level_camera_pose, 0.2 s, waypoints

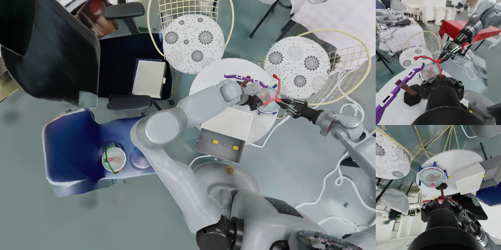R 439 966 233, -63 58 52, -69 -12 -71, 22. L 355 961 219, 69 72 2, 17 -14 -98, 7. Camera 1141, 0 99 12, 100 0 0
R610741308437558552431488429022 L589740305569572502517486402007

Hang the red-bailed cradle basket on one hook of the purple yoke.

R610742308437558552431488429000 L589740305569572501517486402000
